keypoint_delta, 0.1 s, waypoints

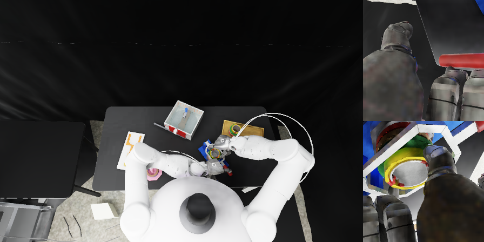R 210 1205 381, -7 99 -8, 74 -1 -68, 61, tips -48 -66 197, -45 -139 197, -18 -80 94, 2 -80 88, 23 -81 82. L 232 1212 239, 39 91 -14, 76 -23 61, 76, tips -51 59 197, -50 148 197, -17 77 97, 3 78 92, 24 78 85. Camera 1295, -1 90 45, 100 1 0

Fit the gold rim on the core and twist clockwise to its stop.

R502499498512499508484499497t500500500i500500500l500500500 L501499500502501503494501498t500501500i501499500r500500500
